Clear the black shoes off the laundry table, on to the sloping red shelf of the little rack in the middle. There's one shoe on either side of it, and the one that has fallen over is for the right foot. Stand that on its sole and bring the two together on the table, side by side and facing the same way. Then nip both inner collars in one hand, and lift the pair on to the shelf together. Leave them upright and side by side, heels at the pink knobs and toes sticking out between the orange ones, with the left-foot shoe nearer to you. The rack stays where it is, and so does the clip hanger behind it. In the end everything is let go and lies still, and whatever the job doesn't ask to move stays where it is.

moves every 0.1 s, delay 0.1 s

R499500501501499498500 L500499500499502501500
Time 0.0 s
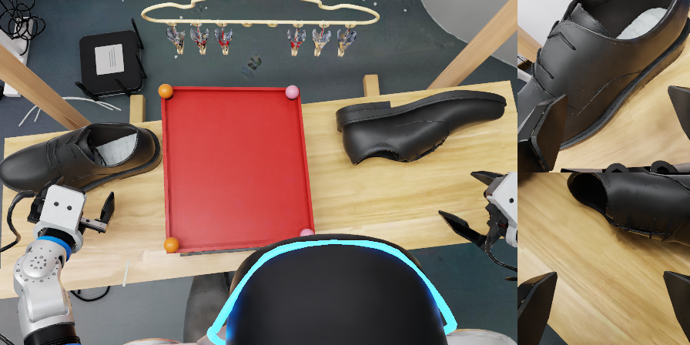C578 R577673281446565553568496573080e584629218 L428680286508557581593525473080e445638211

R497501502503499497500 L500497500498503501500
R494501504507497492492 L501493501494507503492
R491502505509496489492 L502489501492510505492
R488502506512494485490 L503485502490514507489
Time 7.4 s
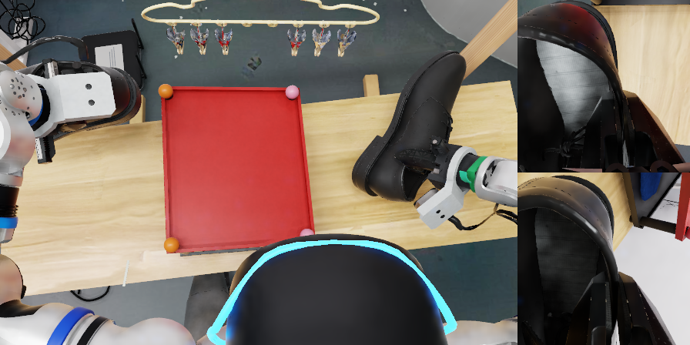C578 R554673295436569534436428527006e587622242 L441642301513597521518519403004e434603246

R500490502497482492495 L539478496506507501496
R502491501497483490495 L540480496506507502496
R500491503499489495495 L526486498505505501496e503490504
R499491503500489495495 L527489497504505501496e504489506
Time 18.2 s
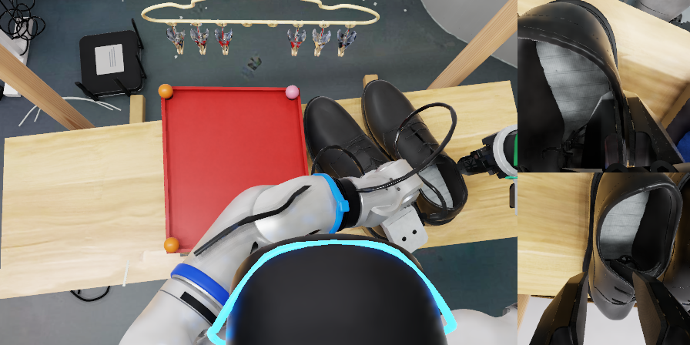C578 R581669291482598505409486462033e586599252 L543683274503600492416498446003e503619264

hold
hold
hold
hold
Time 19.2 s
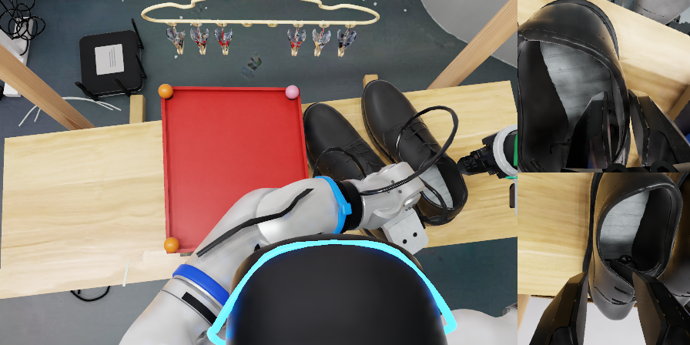C578 R581669291482598505409486462033e586599252 L543683273502600491416497446016e503619263

L499500500500500500510
L499498501500500500511
Re498494502 L498486501500500500510
Re498494503 L498475502499500500505
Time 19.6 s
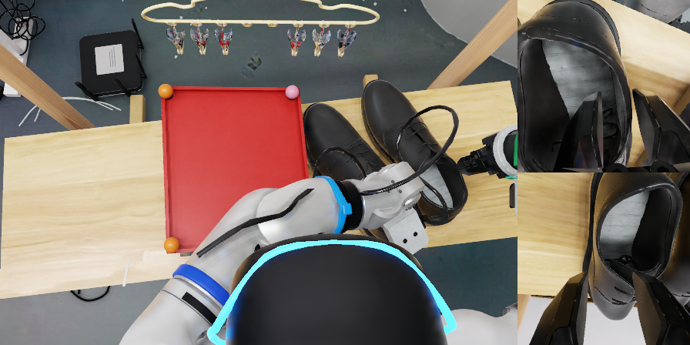C578 R581668292483598505409486461033e586599252 L543683274502600492416498447026e503618264

R500503497 L491467503498499499506
R502505495 L486466502497499499500
L485472501497499498500
R499498503 L481478501496500497505
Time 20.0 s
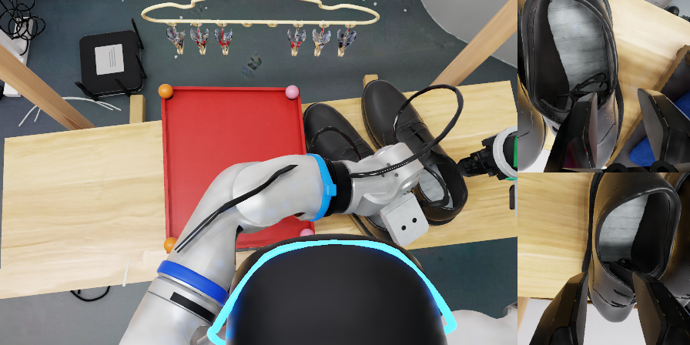C578 R581669291482598504409485462033e586598253 L539672278503600493417498445033e497612269

R499499502 L473482505495499496505
L468482509495498496500
R498501499 L469485506495500495500
R496501499501500500500 L468486506496500495500
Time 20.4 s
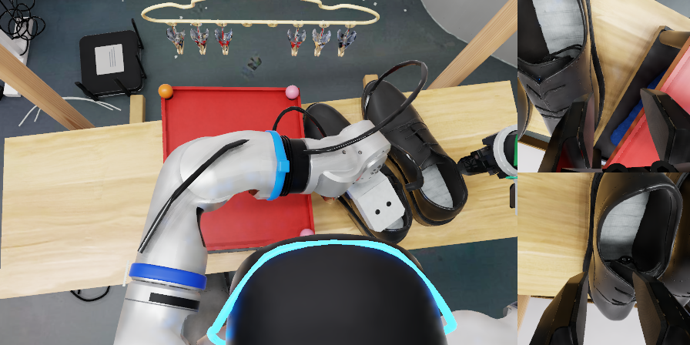C578 R581669291482598505409486462033e586598253 L529666281506599489418499442037e485608274

R494501498 L466487508497500495500
R497500498 L479491503497501496500
R493500497502500499508 L479492503498501496508
R490501495504500499508 L474491505499500496508
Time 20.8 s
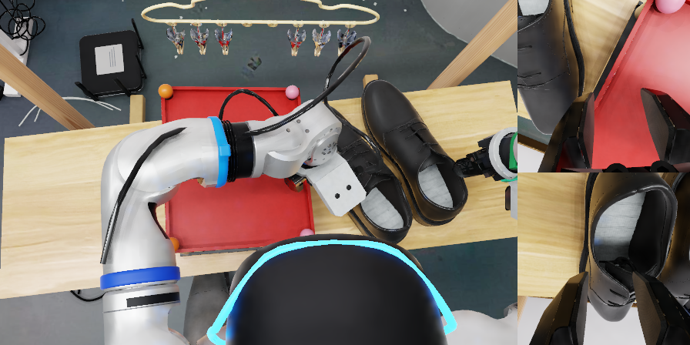C578 R579669290483598506409486462035e586597252 L517663284510599486419500441039e471605275

R486502494504500499505 L465489509499498495505
R489501497503500500500 L479492504499500496500
R486501496504500500508 L479491504500501497505
R484501493505500499508 L474490506501500497505
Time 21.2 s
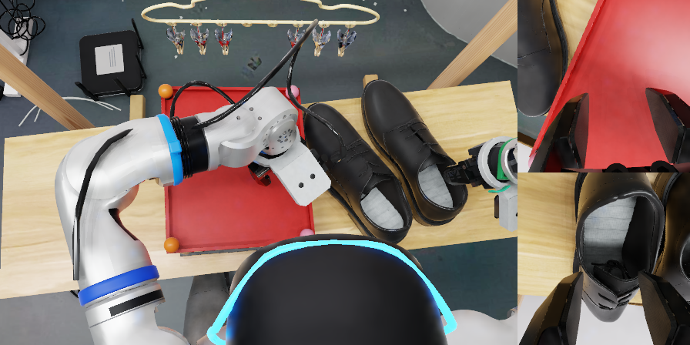C578 R576670288485598509408489462043e587597250 L507660286514598486421502439046e461603272

R479501490506499499505 L464488509502498497500
R483500494504498500500 L477492504501500497500
R484501494504498500508 L477492504502500498505
R485501493505499499508 L473491506503500499500
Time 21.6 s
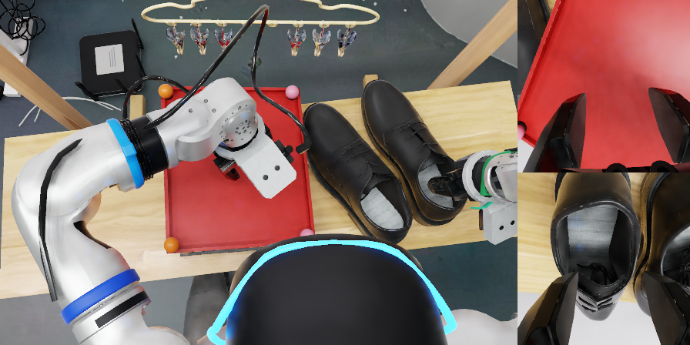C578 R572671285486598514408493460051e588596247 L496658288516598487422505437051e452601268

R480501489505499499500 L463488509504498499500
R485500493504499499500 L477491505
R487501493 L476492505502499500500
R490502493502499499500 L471492507503498501500
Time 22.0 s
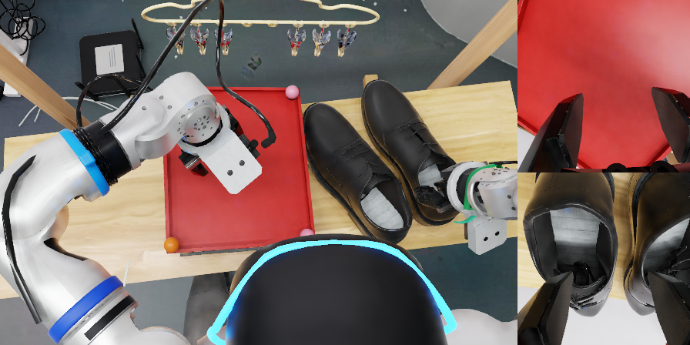C578 R567671283488597520409497459056e588595246 L486655290516598491423507436054e446599263

R488503491503499499500 L460490510504496501500
R491503493 L474493507503498500500
R493502495501500500505 L474495507503498501509
R496502496500500500505 L469496508503498501509
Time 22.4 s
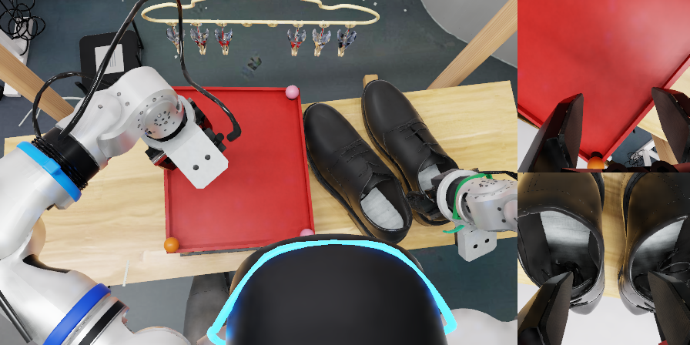C578 R564672282489597523409500459057e588596245 L475653292515599494425507434056e441598259

R495503495 L459496510504496502505
R496503495 L472497507503498501500
R497503496 L472499507503498501505
R498502497 L468501508503497501505
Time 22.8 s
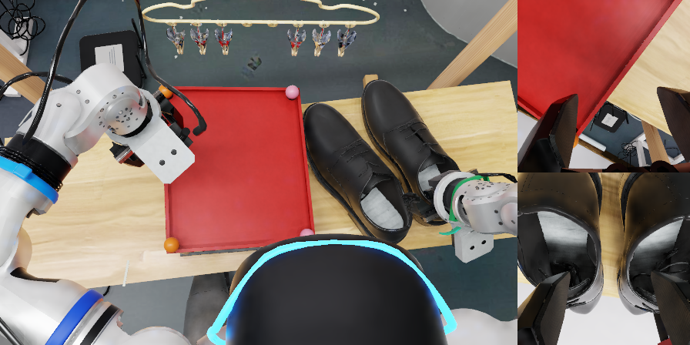C578 R563672281489597524409500459061e588596245 L464652294512599498427508432064e439597255

R498502497 L458501510504496502500
R498501497 L471500507503497502500
R498501497 L470502505504497502500
R499501497 L466504504505496502500
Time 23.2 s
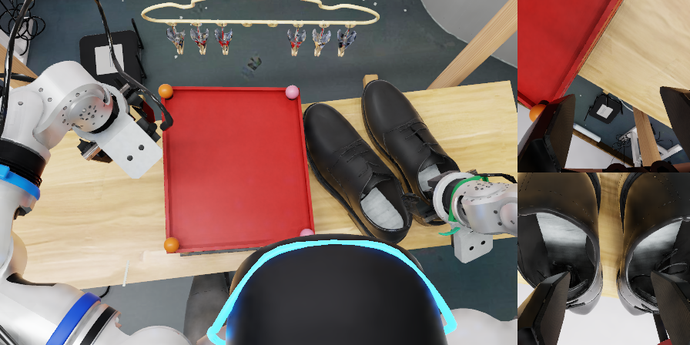C578 R563672281489597524409500459061e588596245 L453653297510599502428509431067e438598254

R499501498 L456505505506495502500
L469502503504497502500
L468502501504497502509
L464503500506496503509
